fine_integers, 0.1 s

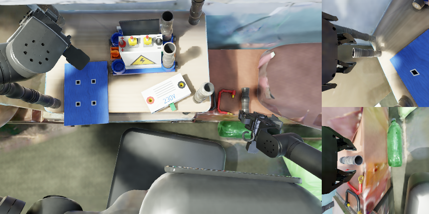R 315 -364 -278, 50 -1 -86, 4 100 1, 63. L 478 454 147, 38 60 -71, -84 54 0, 62. Camera 168 55 730, 16 1 -99, 5 -100 0
31454,-36408,-27795,476,26116,-55,6280,47833,45395,14680,-11506,21167,4812,6204

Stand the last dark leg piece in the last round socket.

31981,-36508,-28690,469,26196,-79,6256,48022,45954,13738,-11524,21149,4822,6233
